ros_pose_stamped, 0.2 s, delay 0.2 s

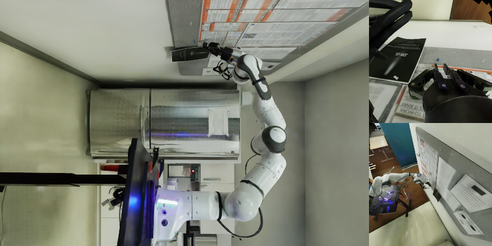R 864 36 1248, 46 3 -89, -38 91 -16, 25. Camera -6 850 1141, 41 -91 -1, 1 -1 100
pose: {position: {x: 0.8641, y: 0.0362, z: 1.2476}, orientation: {x: -0.209, y: 0.949, z: -0.034, w: 0.235}}
gripper: {position: 0.0252}

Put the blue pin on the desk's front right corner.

pose: {position: {x: 0.8707, y: 0.0359, z: 1.2286}, orientation: {x: -0.210, y: 0.948, z: -0.034, w: 0.235}}
gripper: {position: 0.0259}
